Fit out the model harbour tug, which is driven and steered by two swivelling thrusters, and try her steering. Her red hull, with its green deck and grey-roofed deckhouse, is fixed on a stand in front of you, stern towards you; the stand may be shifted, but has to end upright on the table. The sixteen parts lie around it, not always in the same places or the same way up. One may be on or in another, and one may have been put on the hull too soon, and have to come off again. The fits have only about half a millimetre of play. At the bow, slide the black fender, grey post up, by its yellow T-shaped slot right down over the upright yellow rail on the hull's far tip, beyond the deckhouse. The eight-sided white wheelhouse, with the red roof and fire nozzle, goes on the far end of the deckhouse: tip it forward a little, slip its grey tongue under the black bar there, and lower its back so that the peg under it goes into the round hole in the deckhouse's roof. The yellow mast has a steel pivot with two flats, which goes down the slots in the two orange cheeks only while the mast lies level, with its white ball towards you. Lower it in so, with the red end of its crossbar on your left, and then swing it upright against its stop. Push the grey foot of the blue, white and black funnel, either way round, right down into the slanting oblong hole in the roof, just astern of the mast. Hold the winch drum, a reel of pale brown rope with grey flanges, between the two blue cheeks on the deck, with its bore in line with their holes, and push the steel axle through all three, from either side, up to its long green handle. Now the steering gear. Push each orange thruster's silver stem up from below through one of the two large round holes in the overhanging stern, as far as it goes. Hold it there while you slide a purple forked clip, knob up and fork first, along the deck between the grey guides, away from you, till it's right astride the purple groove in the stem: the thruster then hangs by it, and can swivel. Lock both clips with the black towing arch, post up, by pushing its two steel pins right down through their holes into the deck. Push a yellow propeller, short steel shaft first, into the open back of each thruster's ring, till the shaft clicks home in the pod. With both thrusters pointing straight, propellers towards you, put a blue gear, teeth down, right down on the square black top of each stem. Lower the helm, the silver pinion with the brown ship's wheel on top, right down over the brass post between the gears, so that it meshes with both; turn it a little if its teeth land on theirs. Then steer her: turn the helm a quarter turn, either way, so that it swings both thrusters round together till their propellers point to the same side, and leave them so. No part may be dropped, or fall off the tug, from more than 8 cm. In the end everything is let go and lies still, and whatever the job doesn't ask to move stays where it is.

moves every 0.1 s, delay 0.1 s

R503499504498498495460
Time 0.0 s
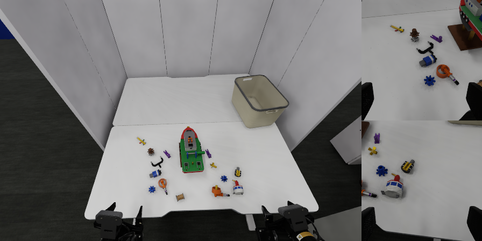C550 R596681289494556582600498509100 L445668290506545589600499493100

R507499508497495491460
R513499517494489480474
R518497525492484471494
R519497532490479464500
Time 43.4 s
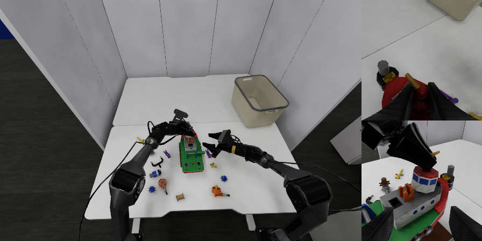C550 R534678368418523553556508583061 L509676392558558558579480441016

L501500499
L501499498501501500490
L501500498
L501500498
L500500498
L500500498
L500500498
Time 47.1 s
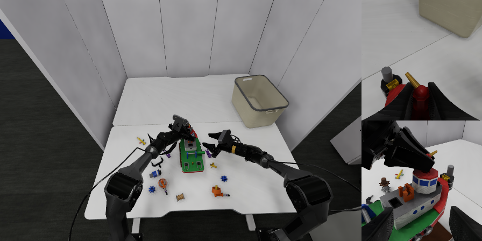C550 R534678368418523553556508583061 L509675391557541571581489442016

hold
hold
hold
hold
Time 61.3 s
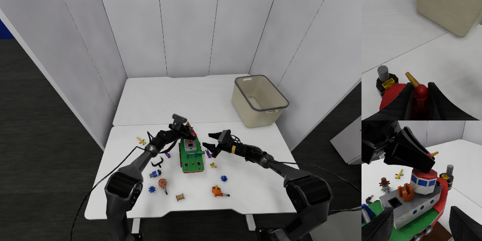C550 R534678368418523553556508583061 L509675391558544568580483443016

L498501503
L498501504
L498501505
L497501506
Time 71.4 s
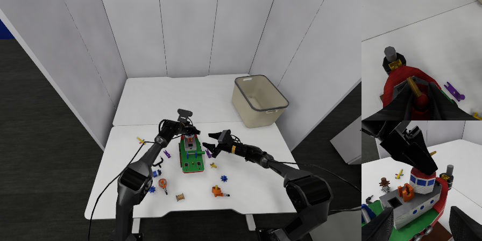C550 R534678368418523553556508583061 L508679392537572559591485462017

L498501506
L498501506
L498501507
L498501506
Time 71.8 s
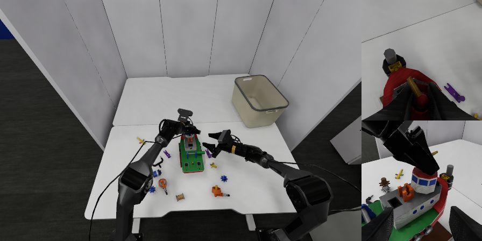C550 R534678368418523553556508583061 L509679392537572559591485461017

L498501506
L499501506
L499501506
L499501506
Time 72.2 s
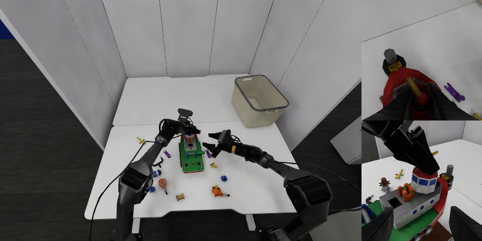C550 R534678368418523553556508583061 L509679392537572559591485461017

L499501505
L499501505
L499501505
L500501505
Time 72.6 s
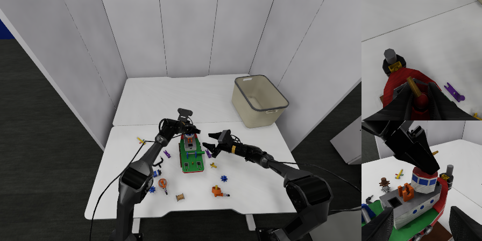C550 R534678368418523553556508583061 L509679393537572559591485462017

L500501504
L500501504
L500501504
L500500502
L501500499
L501500498
L500500497
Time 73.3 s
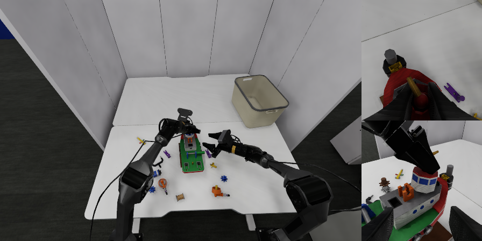C550 R534678368418523553556508583061 L509679393537572558591484462017

L499500498
L499500498
L499500498
L499500498
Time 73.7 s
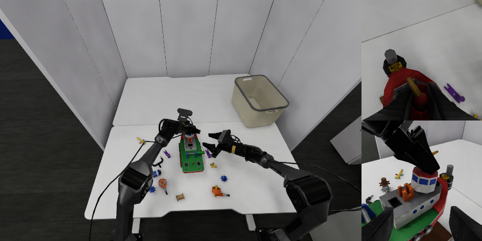C550 R534678368418523553556508583061 L508679393537572559591484462017

L499500498
L499500498
L499501498
L499501498
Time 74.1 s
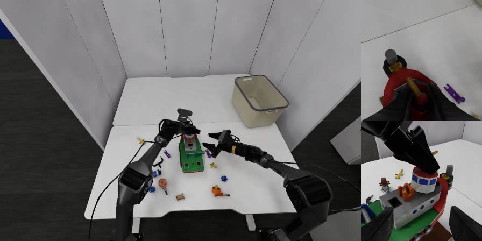C550 R534678368418523553556508583061 L508679393537571560591484462017

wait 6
L499500499
L498501500
L498501501
hold
L498500501
L498501501
L498501502
L498500502
L498501503
L498501504
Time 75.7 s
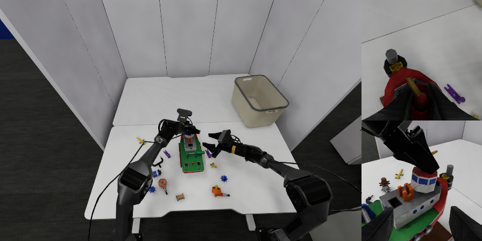C550 R534678368418523553556508583061 L508679393537571560591484462017

L499501505500499500490
L499501506
L499501506
L499501506
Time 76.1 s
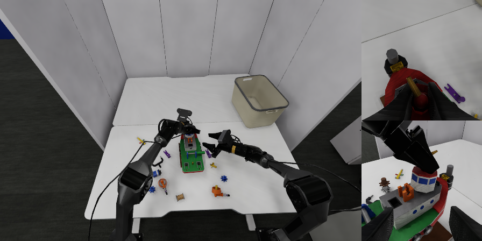C550 R534678368418523553556508583061 L508679393537571560591484462017

L499501505
L499501505
L499501504
L499501504
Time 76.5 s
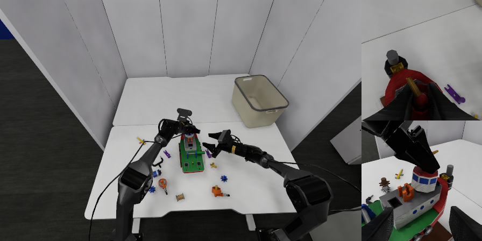C550 R534678368418523553556508583061 L508679393537571560591484462017

L499501503
L499501502
hold
hold
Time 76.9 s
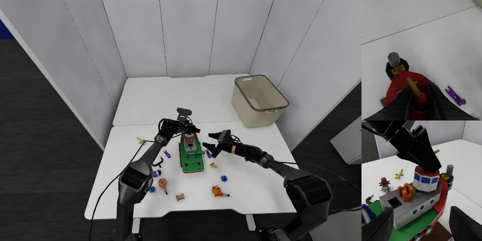C550 R534678368418523553556508583061 L508679394537571560591484463017

hold
L500501500501501502490
L501501500501502503490
L501501499502502503490
L501501499503502502490
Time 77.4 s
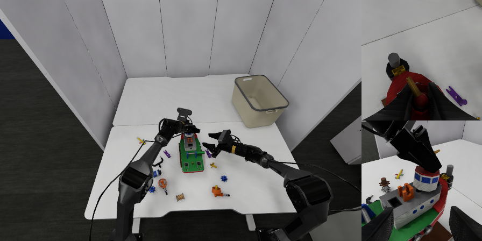C550 R534678368418523553556508583061 L508679394536571560591485462017

L501501498504501502490
L501501498505501501490
L500501497506501501490
L500501497506501501490
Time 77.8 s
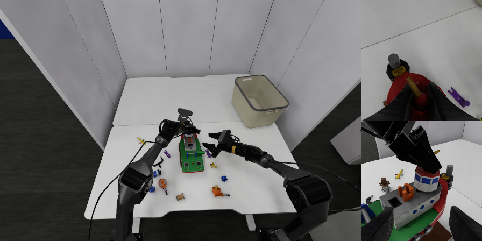C550 R534678368418523553556508583061 L508679394536569563591487461017

L501501497506501501490
L501501497505501501490
L501501497504501501490
L500502498
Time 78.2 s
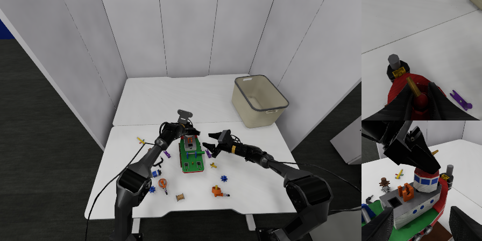C550 R534678368418523553556508583061 L508678393536566566591490461017

L500502498
hold
hold
hold
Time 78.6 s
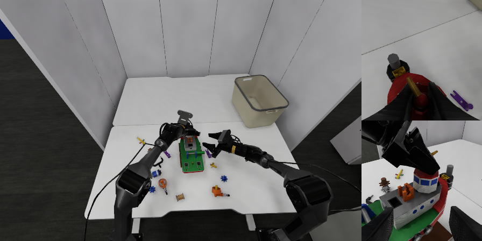C550 R534678368418523553556508583061 L508679393536565567591490460017

hold
hold
hold
hold
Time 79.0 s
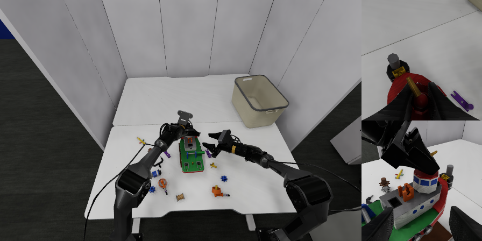C550 R534678368418523553556508583061 L508679393536565567591491460017

L500500499501500501490
L501500498503500501490
L500501498505500501490
L500501498505499500490
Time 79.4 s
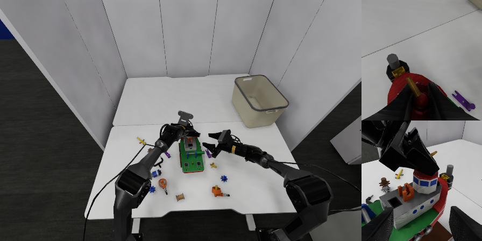C550 R534678368418523553556508583061 L508679393536564568591493459016

L500501498505499500490
L500501498505499499490
L500501499504499499490
L500501499
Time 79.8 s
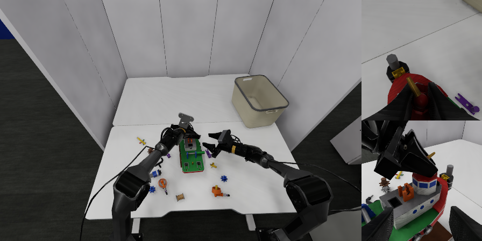C550 R534678368418523553556508583061 L509678392535559572591497458016

hold
hold
hold
hold
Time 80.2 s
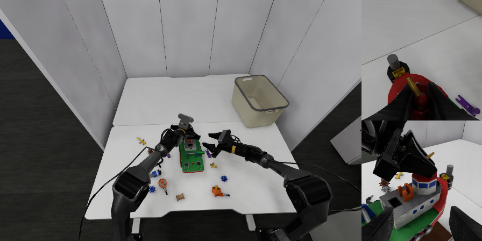C550 R534678368418523553556508583061 L508678392535558573591497459016

L500499500500500500516
L500497501501500500516
L500498500501500500513
L500497501
L500492499
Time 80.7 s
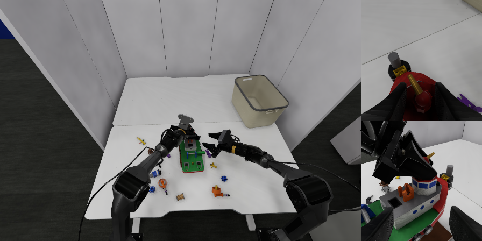C550 R534678368418523553556508583061 L508679391535558573591498459031

L499487496
L494479491499499498500
L490471487498497496500
L483473486491491490500
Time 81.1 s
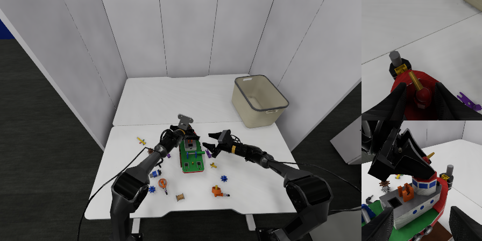C550 R534678368418523553556508583061 L507677390534559573591498459031

L477479486485486484500
L470495491480479480500
L466504496478475479500
L460518508482473486500
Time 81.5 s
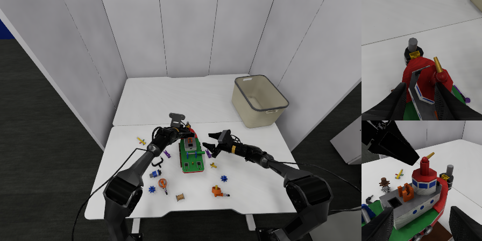C550 R534678368418523553556508583061 L500675386532564569594484471031

L454529517485472494500
L449538525489472501500
L443543529491472506500
L438542529494471508500
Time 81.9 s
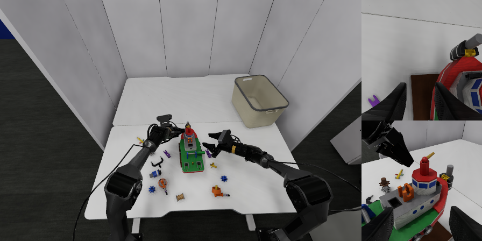C550 R534678368418523553556508583061 L481688390514576564596475509031

L435539528496471508500
L432535526498470509500
L430533525500470509500
L428531522503470510500
